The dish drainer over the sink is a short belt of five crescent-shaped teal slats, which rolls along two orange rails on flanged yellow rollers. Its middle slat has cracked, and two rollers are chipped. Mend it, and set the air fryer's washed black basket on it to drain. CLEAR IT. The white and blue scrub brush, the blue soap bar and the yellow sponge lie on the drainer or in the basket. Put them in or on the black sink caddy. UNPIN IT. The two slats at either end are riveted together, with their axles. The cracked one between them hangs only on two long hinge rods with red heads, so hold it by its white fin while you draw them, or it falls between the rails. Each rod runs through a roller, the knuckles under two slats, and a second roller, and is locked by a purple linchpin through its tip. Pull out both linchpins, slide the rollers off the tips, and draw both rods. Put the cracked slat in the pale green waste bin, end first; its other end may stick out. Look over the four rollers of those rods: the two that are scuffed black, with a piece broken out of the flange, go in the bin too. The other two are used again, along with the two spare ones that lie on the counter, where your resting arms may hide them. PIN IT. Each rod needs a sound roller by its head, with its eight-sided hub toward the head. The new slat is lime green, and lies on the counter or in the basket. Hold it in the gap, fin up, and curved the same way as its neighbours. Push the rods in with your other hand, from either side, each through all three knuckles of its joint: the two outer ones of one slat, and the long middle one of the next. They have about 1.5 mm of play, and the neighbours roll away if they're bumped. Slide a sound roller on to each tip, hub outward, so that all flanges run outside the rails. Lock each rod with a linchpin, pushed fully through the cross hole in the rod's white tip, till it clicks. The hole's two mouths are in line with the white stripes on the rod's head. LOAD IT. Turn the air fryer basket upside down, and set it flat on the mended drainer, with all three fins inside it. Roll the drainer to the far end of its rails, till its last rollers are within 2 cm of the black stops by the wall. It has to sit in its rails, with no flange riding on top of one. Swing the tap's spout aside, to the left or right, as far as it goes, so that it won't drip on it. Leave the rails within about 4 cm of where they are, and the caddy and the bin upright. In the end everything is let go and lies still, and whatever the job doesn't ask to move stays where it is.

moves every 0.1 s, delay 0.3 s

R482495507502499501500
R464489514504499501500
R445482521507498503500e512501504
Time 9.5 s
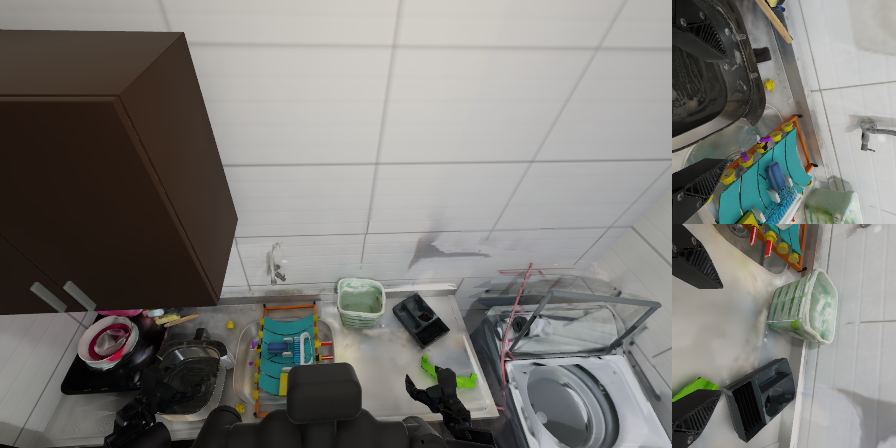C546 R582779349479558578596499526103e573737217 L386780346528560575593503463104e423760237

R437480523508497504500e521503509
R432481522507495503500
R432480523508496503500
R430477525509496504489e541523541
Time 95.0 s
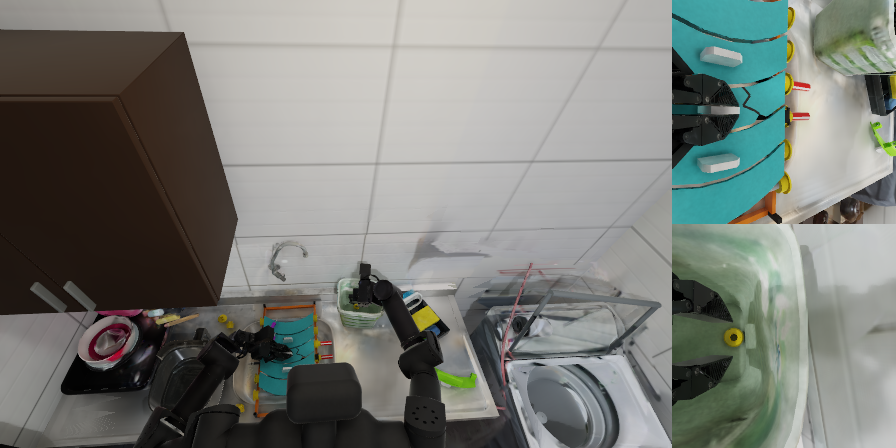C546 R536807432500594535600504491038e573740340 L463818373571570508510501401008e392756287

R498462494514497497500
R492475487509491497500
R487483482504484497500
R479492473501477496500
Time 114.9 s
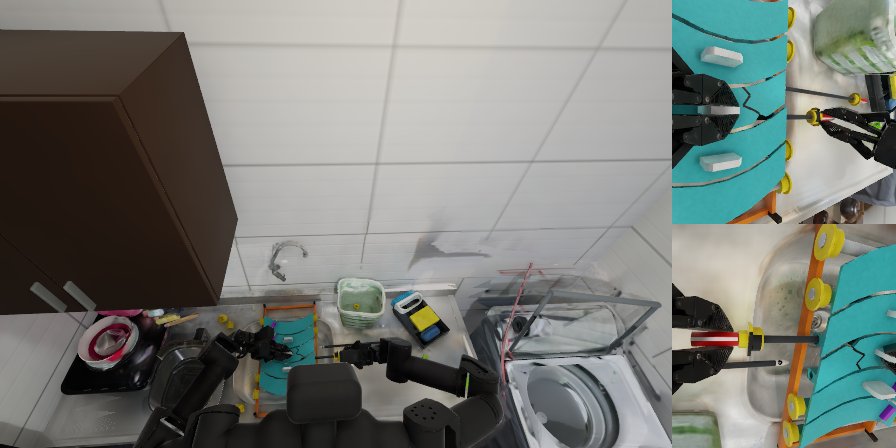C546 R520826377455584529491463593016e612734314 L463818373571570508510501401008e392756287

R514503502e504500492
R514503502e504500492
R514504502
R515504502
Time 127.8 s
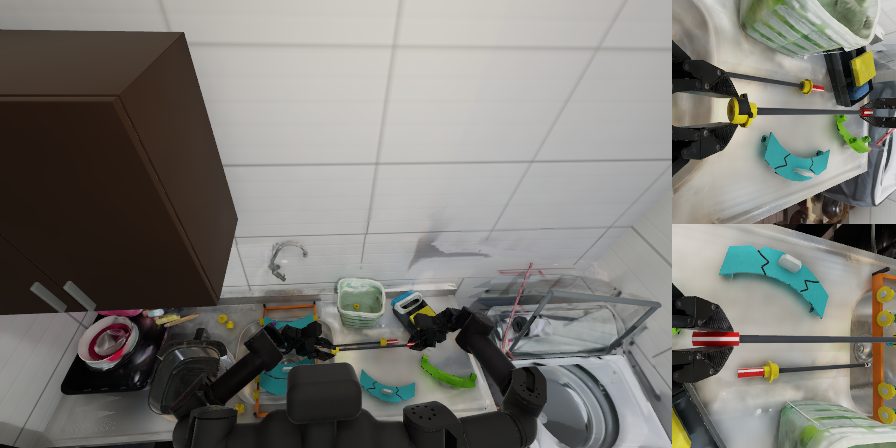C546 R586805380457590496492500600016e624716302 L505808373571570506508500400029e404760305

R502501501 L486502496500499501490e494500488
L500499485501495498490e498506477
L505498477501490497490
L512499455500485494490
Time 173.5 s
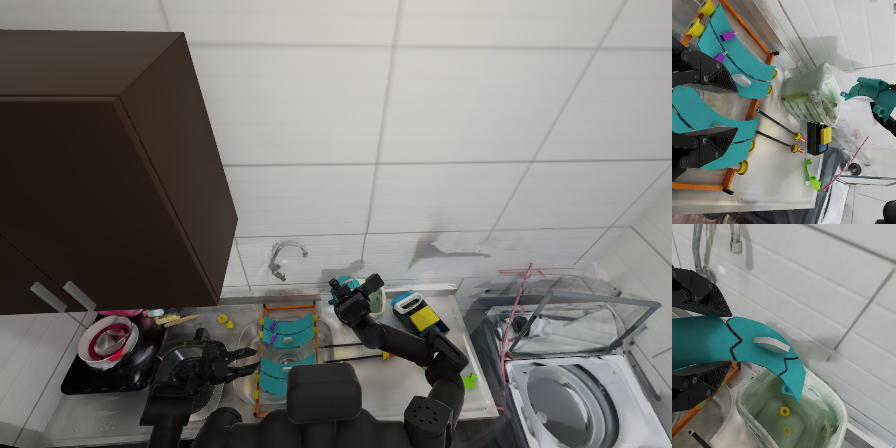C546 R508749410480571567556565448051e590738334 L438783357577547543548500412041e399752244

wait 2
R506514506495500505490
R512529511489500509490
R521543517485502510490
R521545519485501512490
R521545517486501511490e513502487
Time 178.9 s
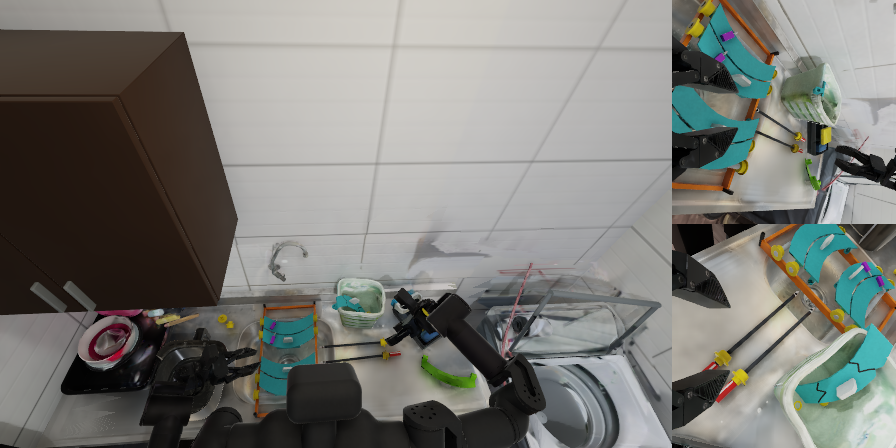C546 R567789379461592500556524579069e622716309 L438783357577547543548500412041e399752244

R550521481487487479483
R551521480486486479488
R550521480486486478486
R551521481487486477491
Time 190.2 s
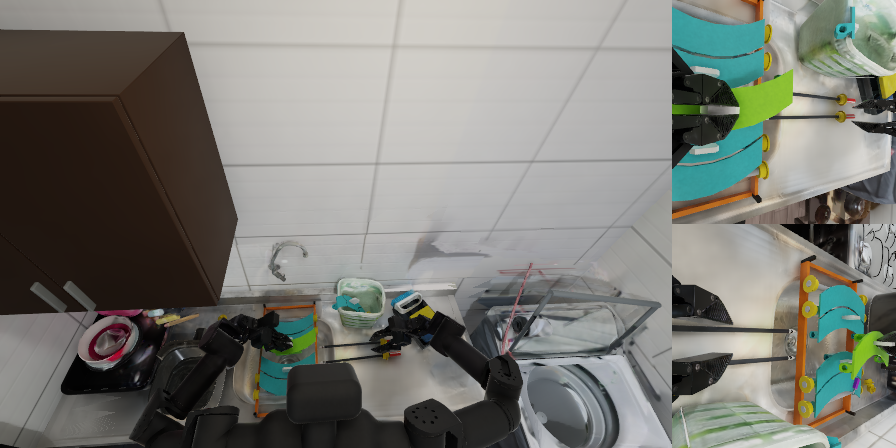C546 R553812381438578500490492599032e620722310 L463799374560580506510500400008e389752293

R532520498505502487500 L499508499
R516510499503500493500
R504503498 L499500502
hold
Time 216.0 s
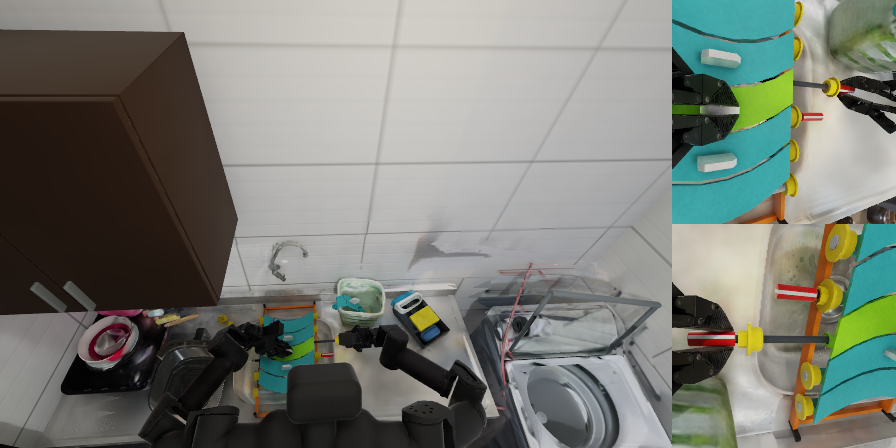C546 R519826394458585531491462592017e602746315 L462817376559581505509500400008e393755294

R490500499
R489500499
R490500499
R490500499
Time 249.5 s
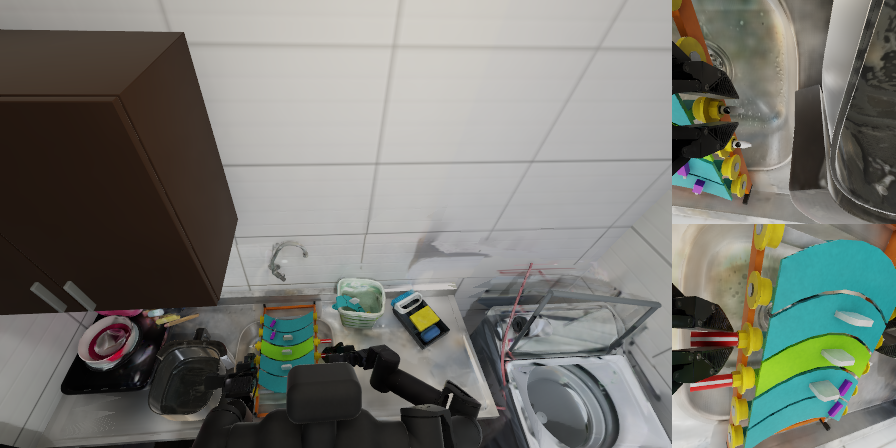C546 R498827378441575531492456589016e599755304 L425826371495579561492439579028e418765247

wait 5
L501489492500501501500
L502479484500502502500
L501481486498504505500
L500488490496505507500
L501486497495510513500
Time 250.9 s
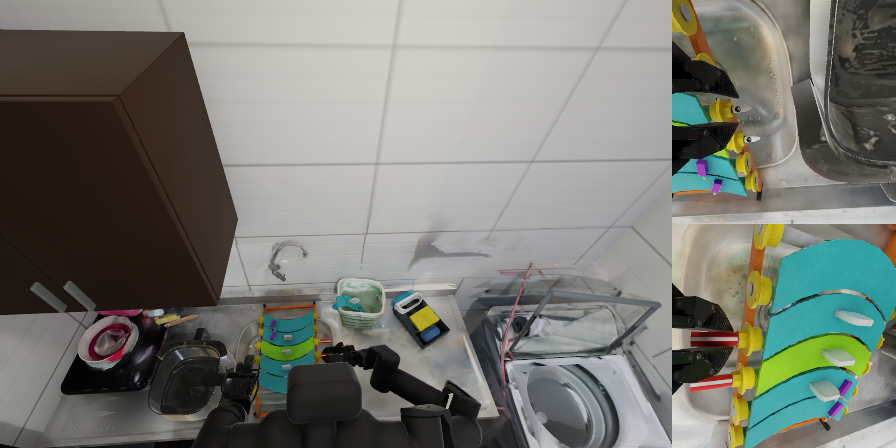C546 R498827378441575531492456589016e599755304 L425817365489583555516446583028e411761247

L511496516502519522500
L514499516503519521505
L513499518505519521505
L513500517506519520506
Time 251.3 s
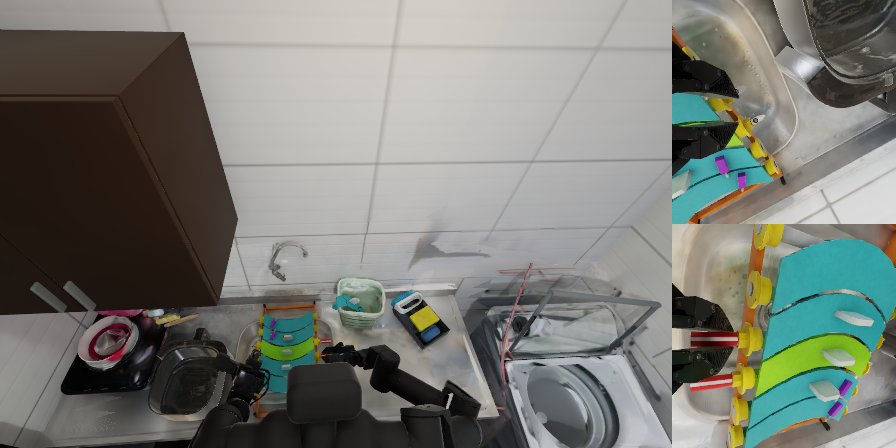C546 R498827378441575531492456589016e599755304 L428813370480577561553456573028e403760254

L513500516507519519500
L513499515508519518500
L512499514509520518500
L511499514512520516500
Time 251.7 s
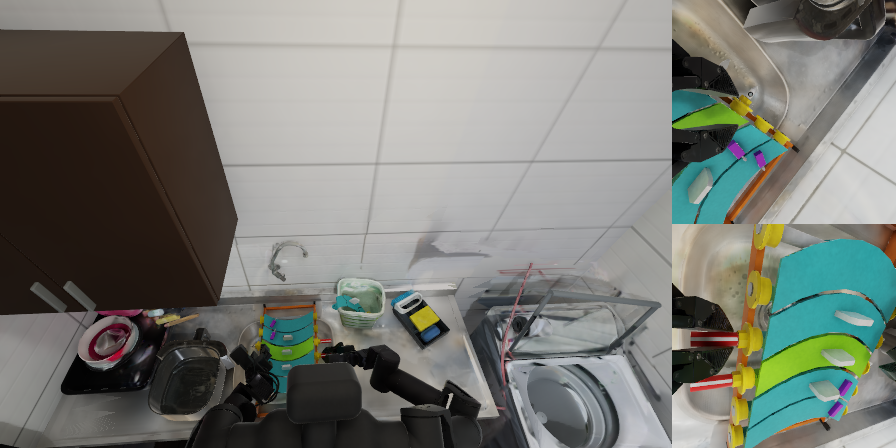C546 R498827378441575531492456589016e599755304 L433812377477564574581470551034e399759259

L510499513513520515500e491493501
L510499511513520514500
L509499511514520513500
L507500509512517511500
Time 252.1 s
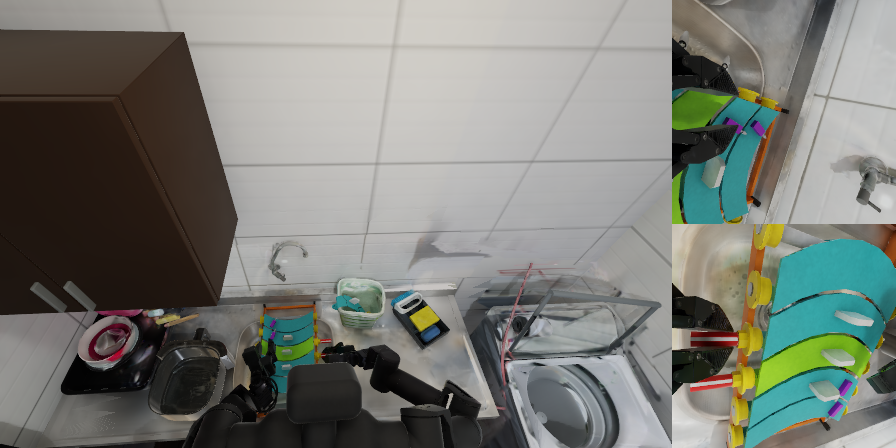C546 R498827378441575531492456589016e599755304 L438810384489544589597484520035e394757262

L505500508510514509500
L503500505506508505500
L499502501
hold
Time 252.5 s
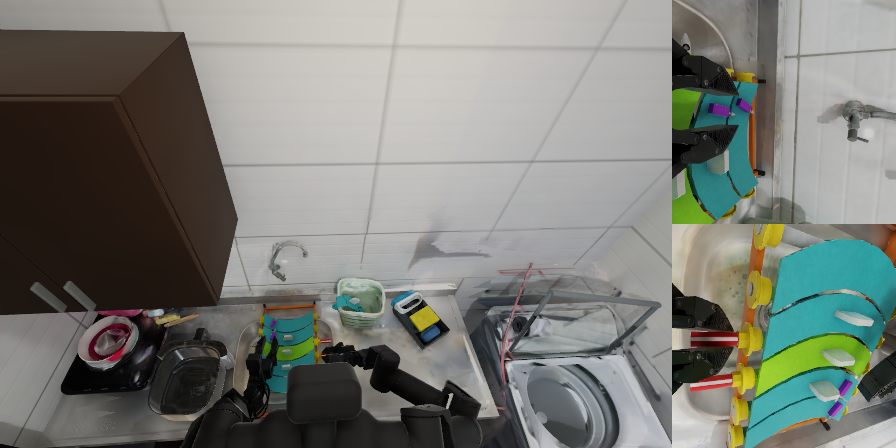C546 R498827378441575531492456589016e599755304 L441809388505528596600497495035e392755264

hold
hold
hold
hold
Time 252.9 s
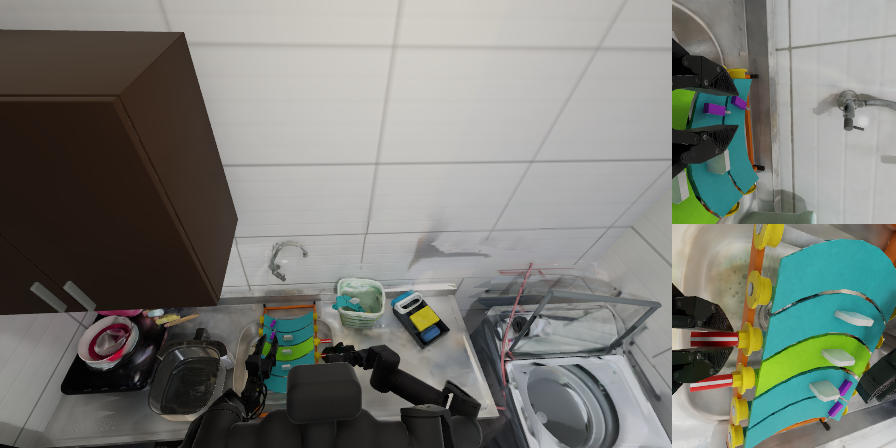C546 R498827378441575531492456589016e599755304 L442809389509525596600500491035e391755265

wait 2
L500508508499506500500
L500516516499512500500
L495512514500507501500
L496505508
L502508506500502500500
L503513509
L500509508500500500466
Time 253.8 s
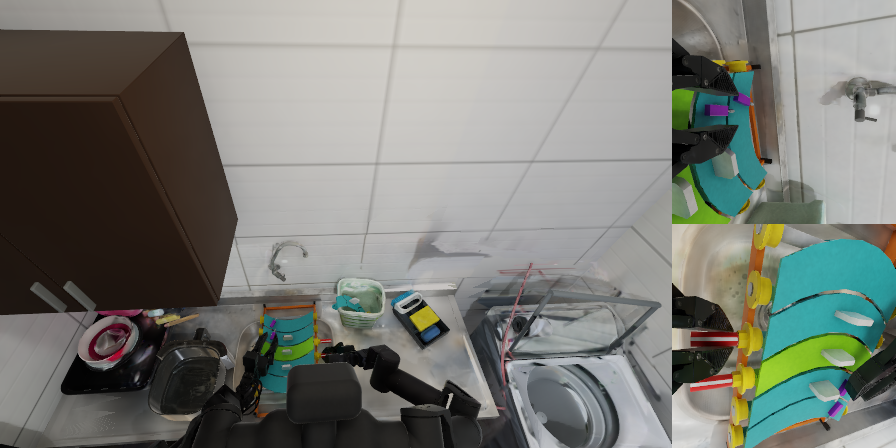C546 R498827378441575531492456589016e599755304 L441814393519526595598500481035e391755269

L501502504500500499466
L501500501500500499475
L500500500500500499488
L500500500500500500488
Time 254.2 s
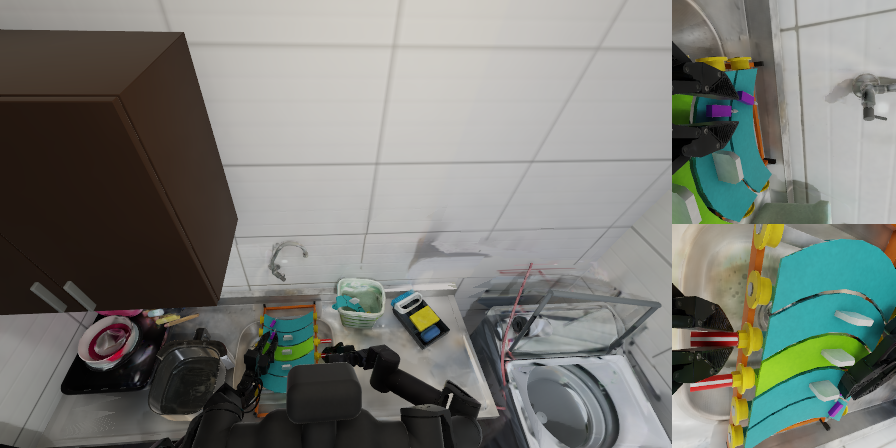C546 R498827378441575531492456589016e599755304 L442817395521526594598501478013e393757270

L500500500500499500488
hold
hold
hold
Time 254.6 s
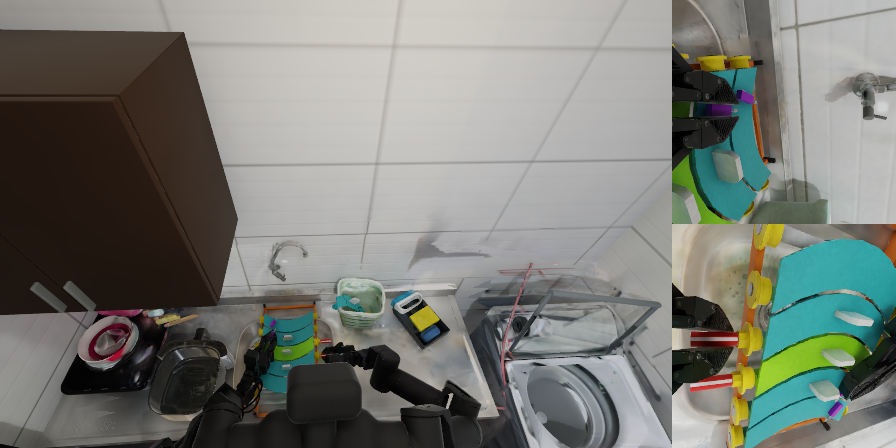C546 R498827378441575531492456589016e599755304 L442817395520526594598500479013e393757270

hold
L500486499
L500472499499500500490
L497475499498500500490
L496487498497500501490
L492495491489497502490
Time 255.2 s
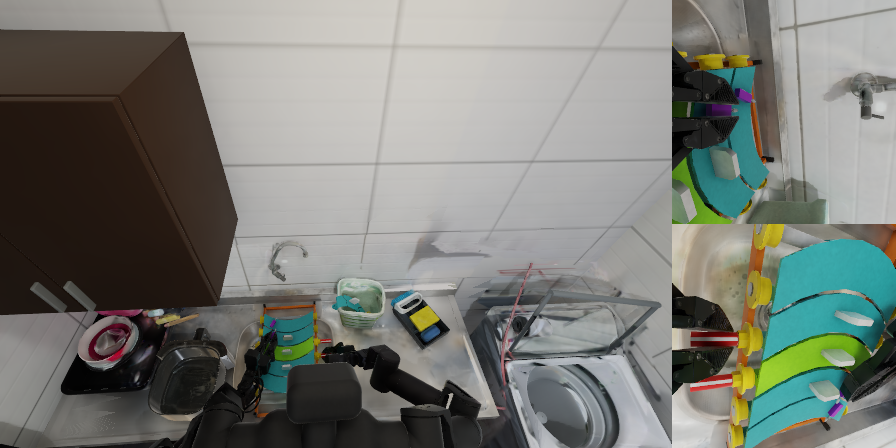C546 R498827378441575531492456589016e599755304 L443812395520527594598499479013e391755270

L488493486483495503490
L486489481479495504490
L484492479476495505490
L485491479476495504490e483475514
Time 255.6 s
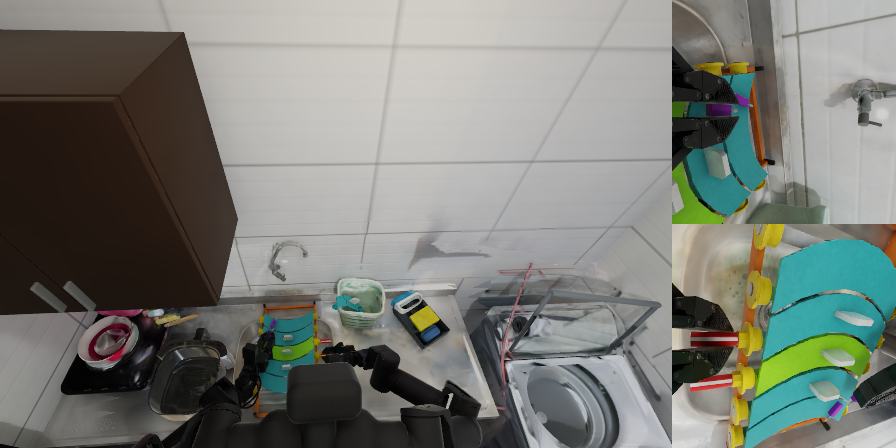C546 R498827378441575531492456589016e599755304 L440810391515542589599498484013e383747271

L484490481477495503490e489483516
L483491482477494502490
L481493484476494503490
L481495487477493502490
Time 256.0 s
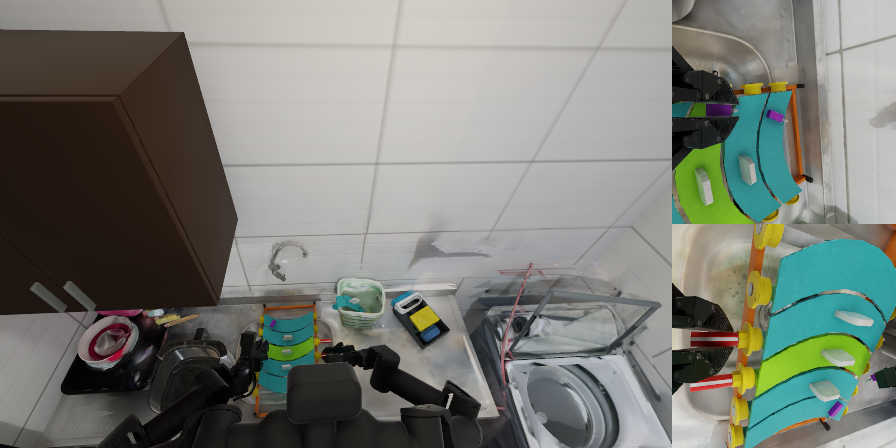C546 R498827378441575531492456589016e599755304 L434810381507571570600499492013e376737276

L481496490477493500490
L485501489478493499490
L485502493481493500490
L493502497489496500490
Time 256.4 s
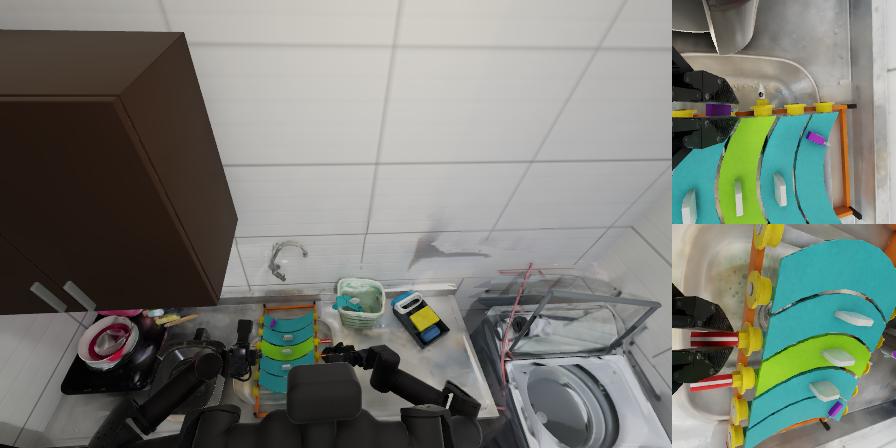C546 R498827378441575531492456589016e599755304 L427811368499594534600500502013e375736286

L497500503496499500490
L499507504498499499490e499496508
L497514505498499500490e501498509
L494509504
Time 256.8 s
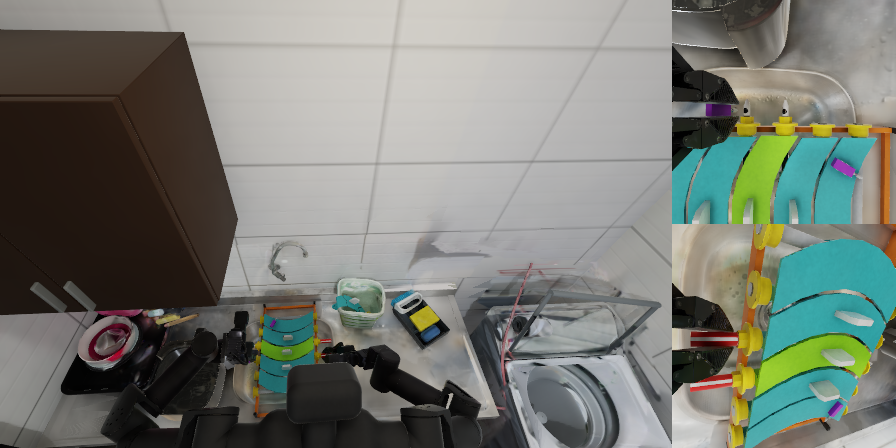C546 R498827378441575531492456589016e599755304 L423811366497599516600501508013e377737293

L498502503
hold
hold
hold
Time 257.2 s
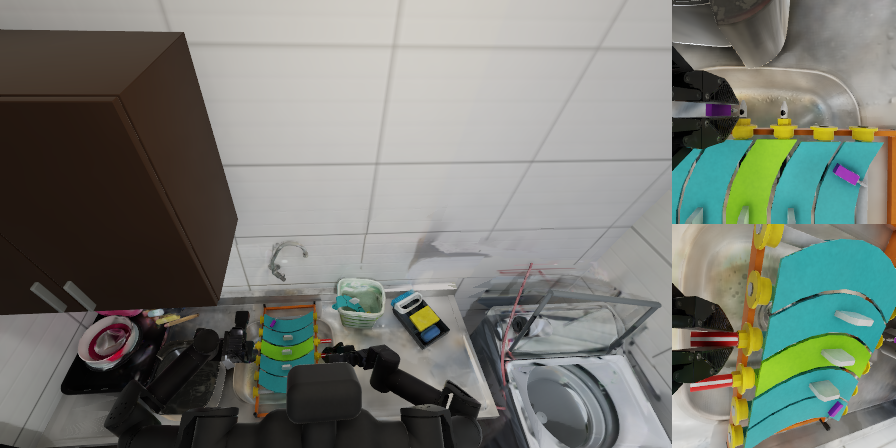C546 R498827378441575531492456589016e599755304 L423815367497599515600502508013e378737295

hold
L500502500499500499490
L501504501498499498490
L501503501
hold
L501501500e497494503
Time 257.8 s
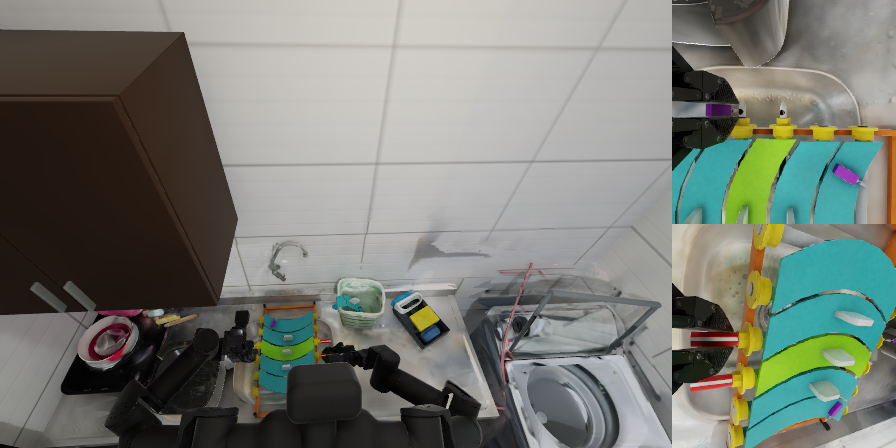C546 R498827378441575531492456589016e599755304 L422815367498599514600501509014e378737296

L501502501e497493504
L497502502
L499504503
L499504502
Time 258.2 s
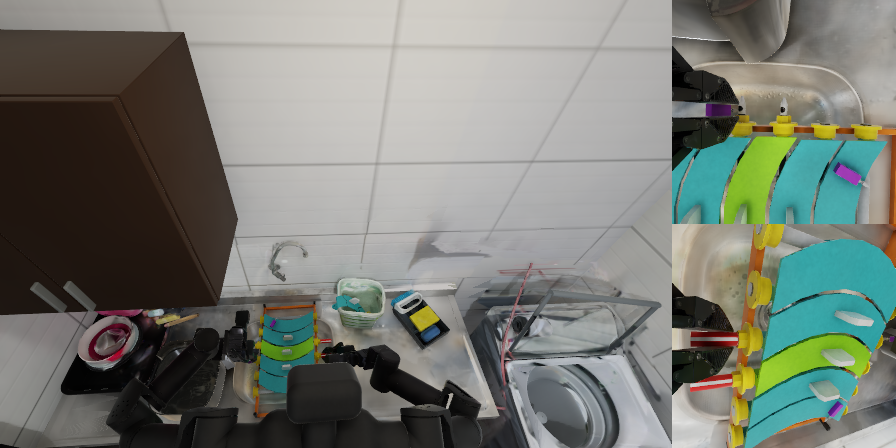C546 R498827378441575531492456589016e599755304 L423817367499599512600500509014e378737297

L501502501
hold
hold
hold
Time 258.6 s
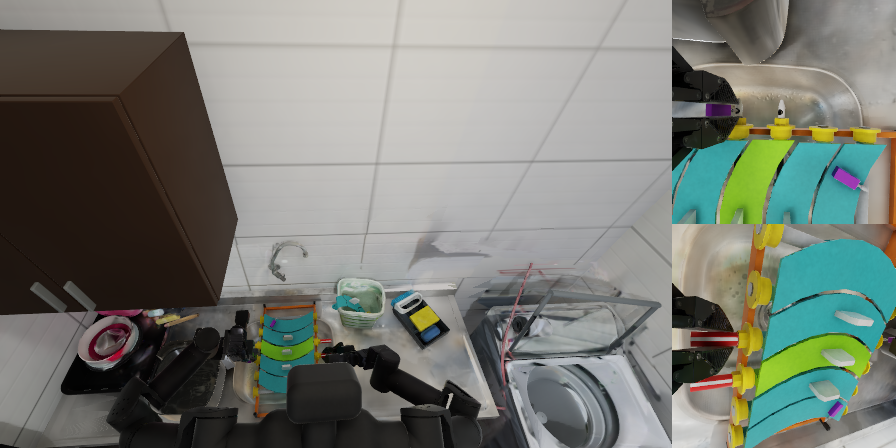C546 R498827378441575531492456589016e599755304 L423817368499599513600500509014e378736297

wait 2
L499500501500501501490
L499501501
L499502501
L500502500
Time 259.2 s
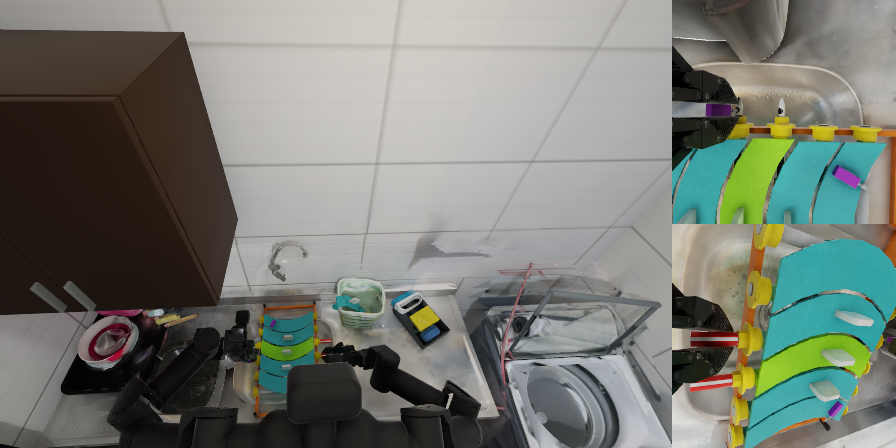C546 R498827378441575531492456589016e599755304 L423818368499599513600500509014e378736297

L500503501
L500503501
L499503501e499497502
L499503501e498496502
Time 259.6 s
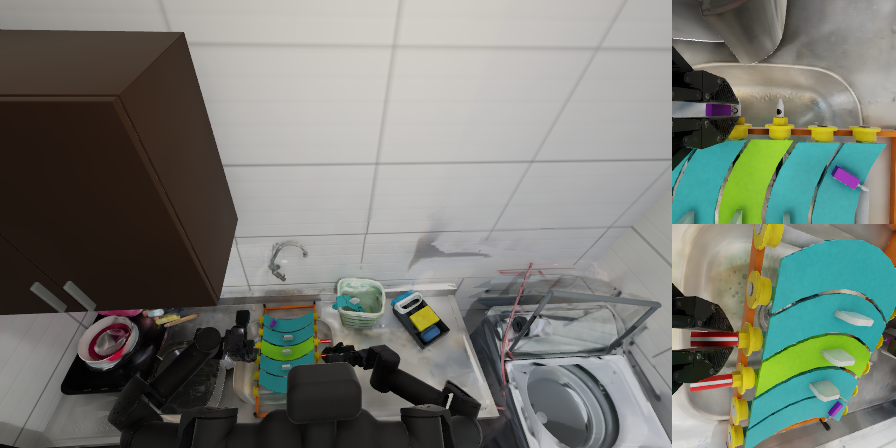C546 R498827378441575531492456589016e599755304 L423818368498599513600501509014e378736298

L499503502
L499503502
L498504502
L499504502
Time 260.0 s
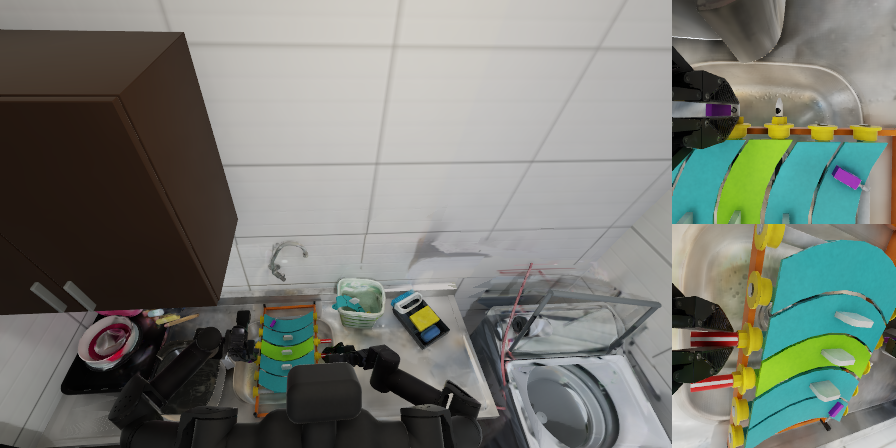C546 R498827378441575531492456590016e599755304 L423819369499599513600500508014e378736299

L499503502
L499503501
L499503501
L498504502
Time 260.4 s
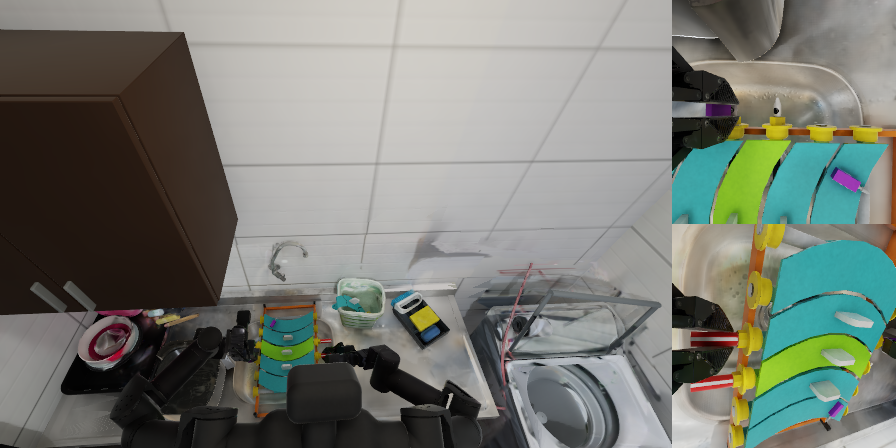C546 R498827378441575531492456590016e599755304 L423820369499599513600500508014e379737299

L499503501
hold
hold
hold
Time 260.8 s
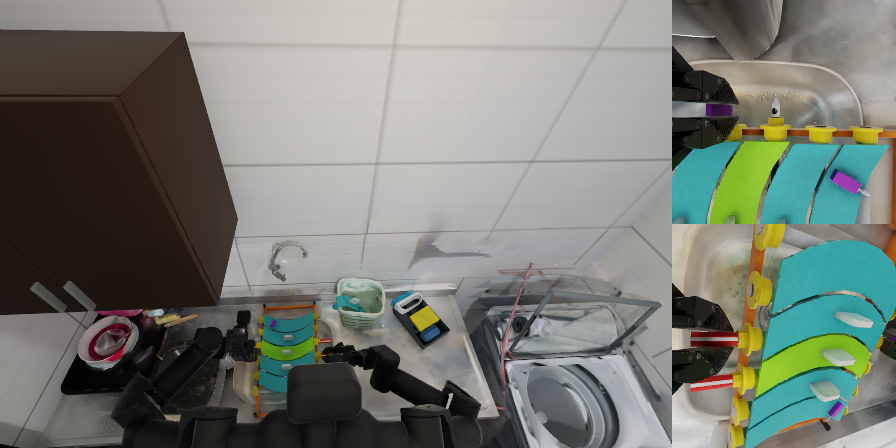C546 R498827378441575531492456589016e599755304 L423821370499599513600500508014e379737299

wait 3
R500500500500500500518 L499501500500500500514
R500500500500500500518 L499501500500500500508
R500500500500500500516 L499501499500500501506
R500501501500500499507
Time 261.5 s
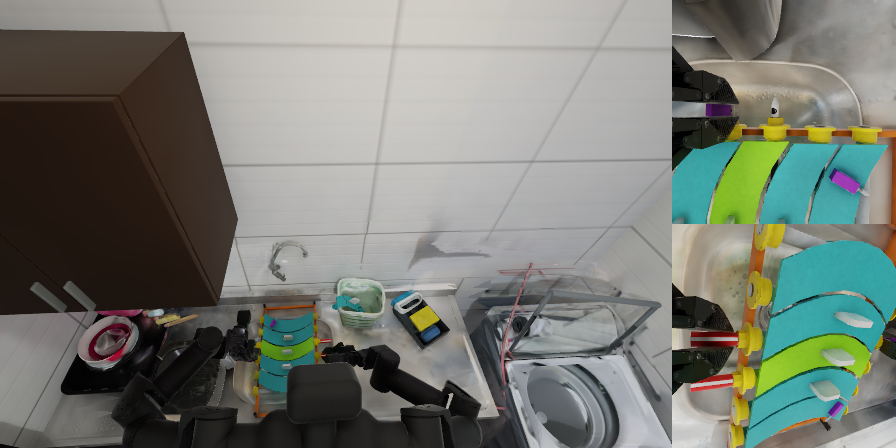C546 R498827378441575532492456589017e599755304 L423821370499599513600500508014e379737299

hold
hold
hold
hold
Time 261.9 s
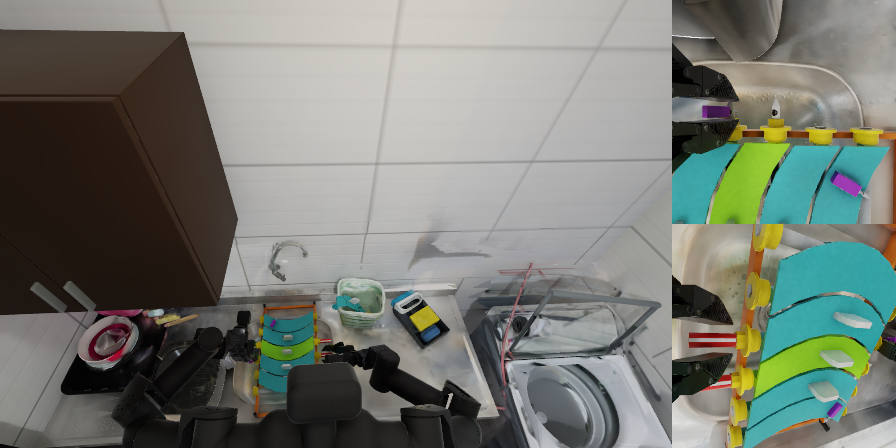C546 R497827378441575531492456589032e600754304 L422822370498599513600501508021e379737299

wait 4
R508490496 L501487496501500500500
R516479493 L502474492502500500500
R514481497 L501477497504501500500
R507488502 L500486502506501501500
R500491516 L505488513515502501500
R498490531 L509486522522504501500
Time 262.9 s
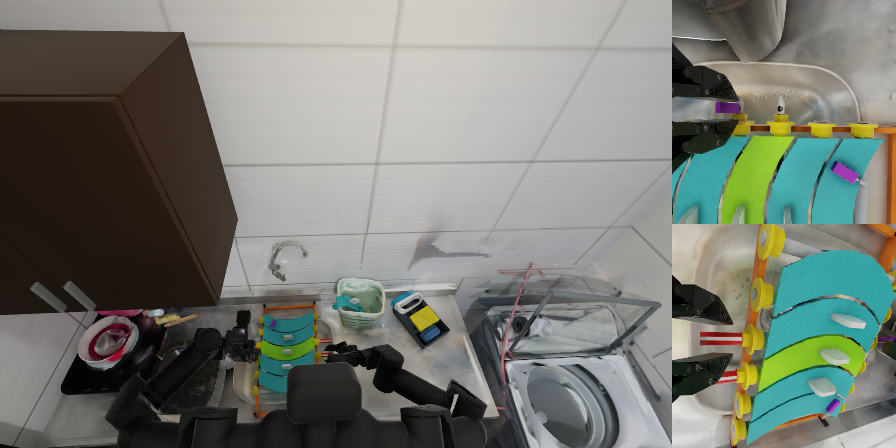C546 R502821376442575531491456589032e602752304 L424815368498599516600501508021e377734296

R496495538500500501500 L512488522524505502500
R497503536 L514492522525504501500
R499504521 L517497522525504500510
R500501508 L516501522525504500510
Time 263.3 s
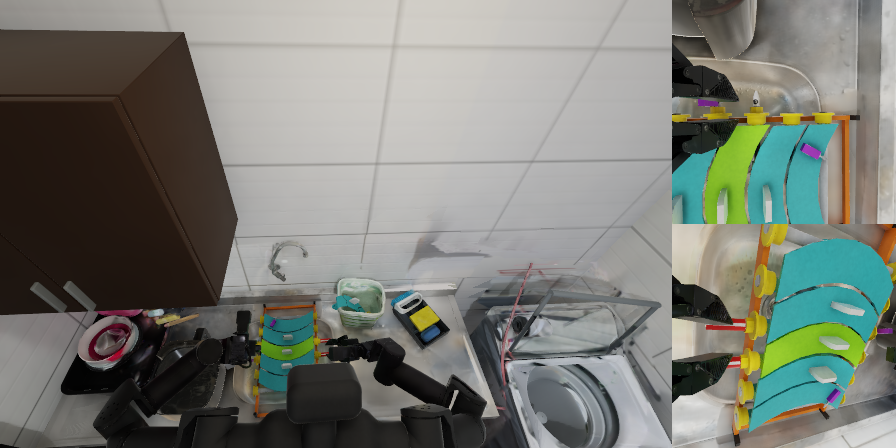C546 R501819383441575530491457590032e601752306 L426810377497592540600501505021e374731292

R499499500 L518506521524505499512
L519509521523505499508
L516512522524503499506
L517512523524503498500
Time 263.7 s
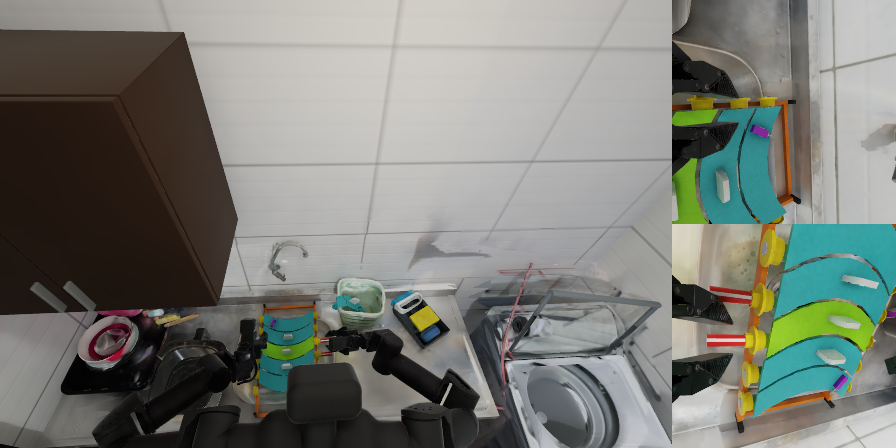C546 R501820390441575531491457590033e598752311 L433805392501564577600501498031e376737284

L514515518519503498500
L511512516516502498500e534535495
L505508509508501499500e521521497
L501506502
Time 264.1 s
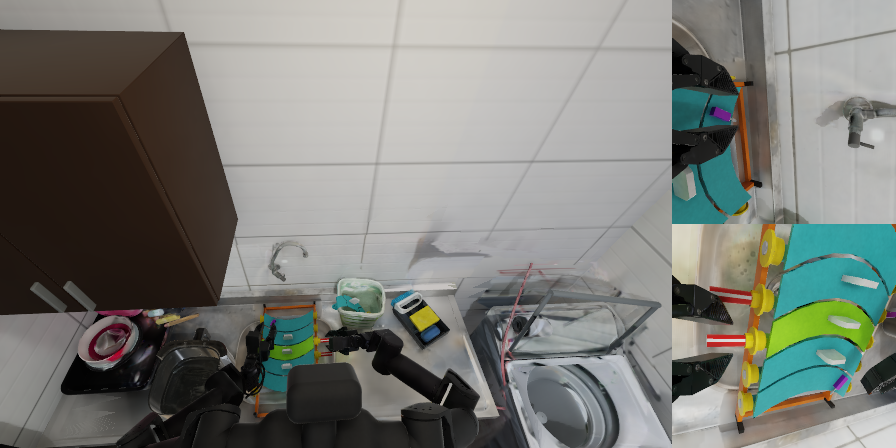C546 R501820390441575530492457590033e598752311 L439807402507533594600501492036e385750280

L498501502
L499501501
hold
hold
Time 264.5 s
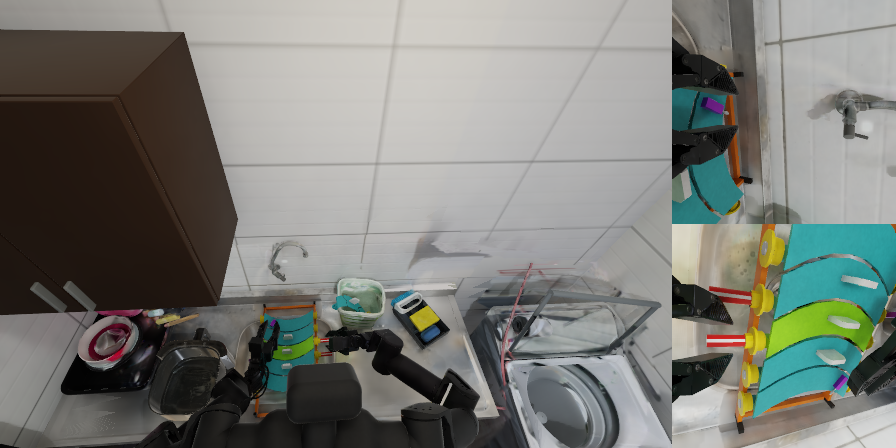C546 R501820390441575530491457590033e598752311 L441809404508526596600500491036e392757279

L497509507
L495518513
L496519514
L500517513
L502510507501499500464
L502503502501499500464
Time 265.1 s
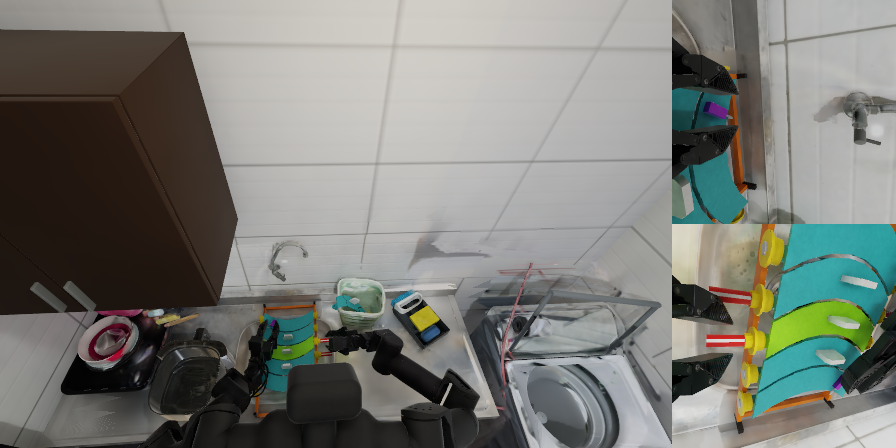C546 R501820390441575530491457590033e598752311 L439814407508527596600500491036e394758280

L502501500500500499474
L500501499500500500488
L500501499500500500488
L500501499500500500488
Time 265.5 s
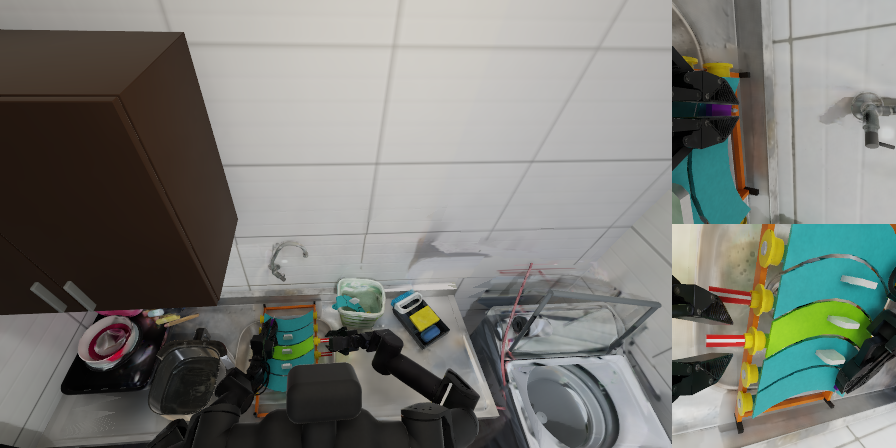C546 R501820390441575530491457590033e598752311 L439817410507526596600500492013e397761282

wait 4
R495507504 L500486499
R491514509501501500500 L500472499499500500490
R489518510 L498475500499500500490
R489517507 L496485500498500501490
R493510504500500500467 L493494492490499501490
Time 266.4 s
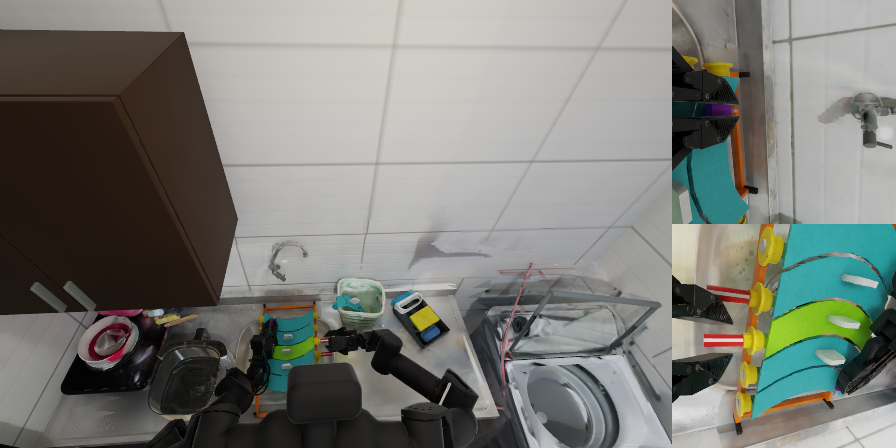C546 R499821391441575531492457590033e597753311 L440814409507527596600500493013e396760282

R498504502500500500467 L489491487484498501490
R501501502500500500476 L486487483480497502490
R501501502500500500484 L485488481477497502490
R501501502500501500484 L484487481477498501490
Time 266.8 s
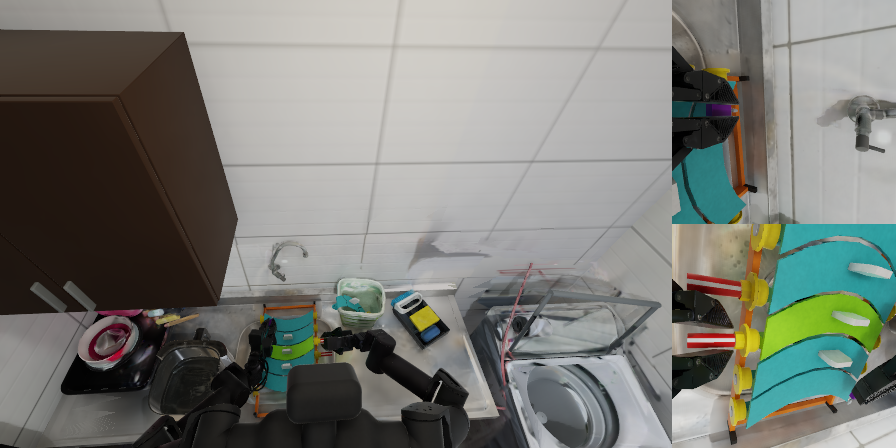C546 R496826393441574531492456590016e592755313 L437810406505541591600499495014e388752282

R501501501500501499484 L482487483477497501490e488481514
L481490483477496501490e494489517
L483490485478496500490
L482495486477496500490
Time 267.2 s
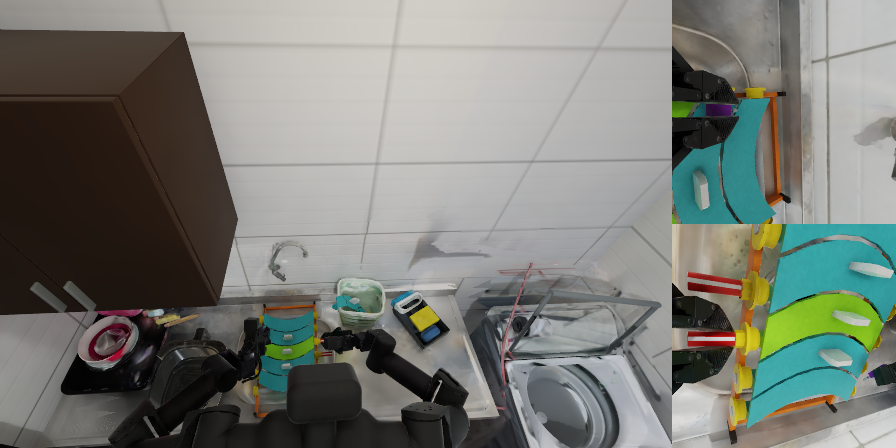C546 R496826393441575531492456590016e592755313 L431811394500573569600500500013e380743287

L481497488477496499490
L486500490480496499490
L488502492482497499490
L495501497489498499490
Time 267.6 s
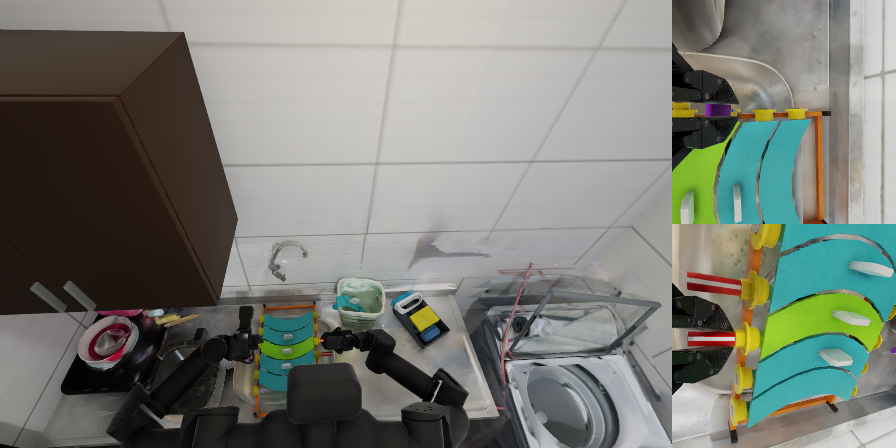C546 R496826393441575531492456590016e592755313 L425811385497591541600501505013e379740294

L496499504497499500490
L500505505499500499490
L499513505498500499490
L499509504
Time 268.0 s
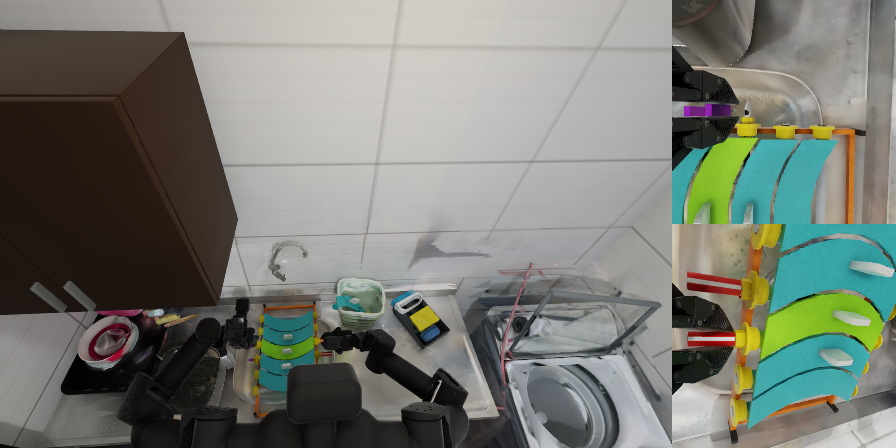C546 R496826393441575531492456590016e592755313 L421812381497598521600501509013e382740303

L501502502e499497504
L501498502e498495502
L499498501
L500498502
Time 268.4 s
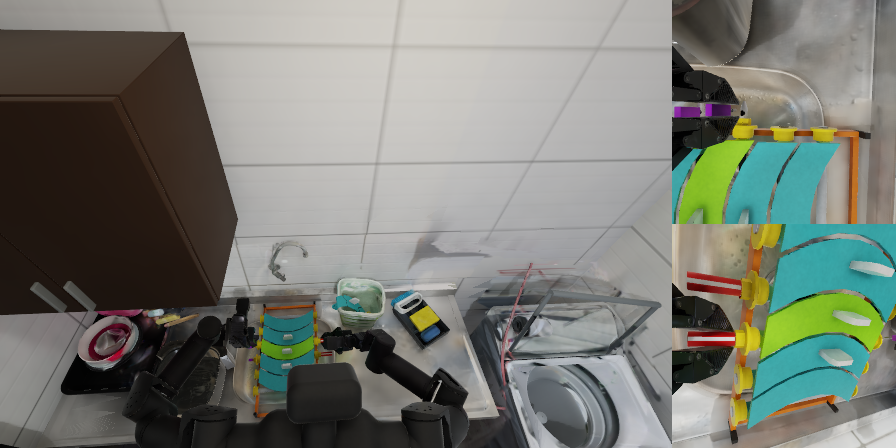C546 R496826393441575531492456590016e592755313 L421816382498598519600501509013e383740304

L500498501
hold
L501499501502500500490
L502500502505501500490
L500501501503501501490
L499501499
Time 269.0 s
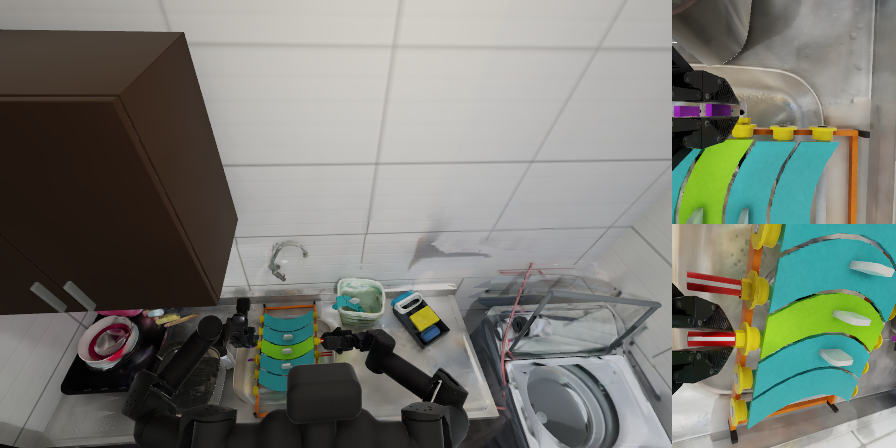C546 R496826393441575531492456590016e592755313 L421815383498598520600500509013e383740304

L500501500
L501502500
L501504502
L501506503
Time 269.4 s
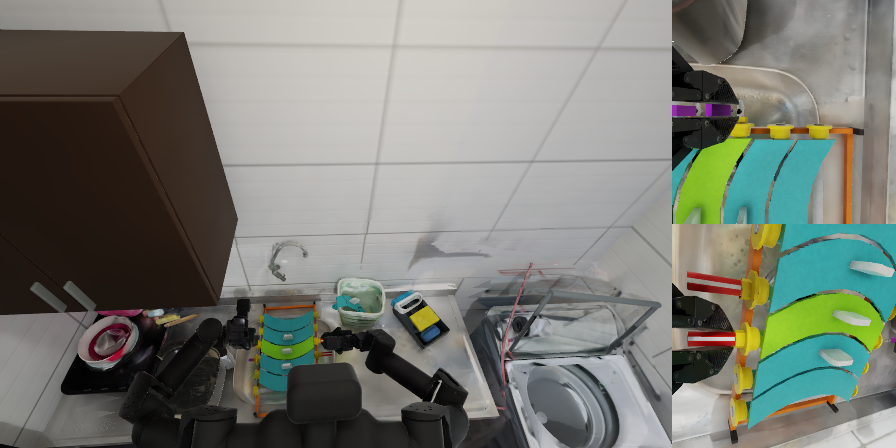C546 R496826393441575531492456590016e592755313 L421815383497597523600501508014e382740303

L501505502
L501502501
hold
hold
